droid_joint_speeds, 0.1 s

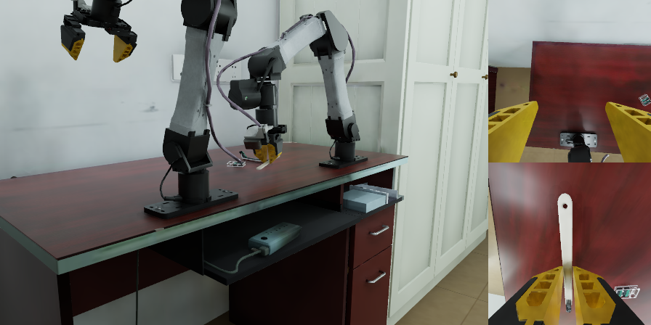R joints 81 107 76 -62 0 -30, 51 10 51, -2 -6 -100, 93 36 -4, 11. L joints 14 76 97 -83 6 11, 272 358 307, 49 2 -87, 2 -100 -1, 94. Camera -597 810 232, 66 -72 -18, -74 -68 0

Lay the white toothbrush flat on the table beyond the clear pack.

[-0.75, -0.49, -0.59, 0.05, 0.01, 0.96, 1.00, 0.00, 0.00, 0.00, 0.00, 0.00, 0.00, 0.00]
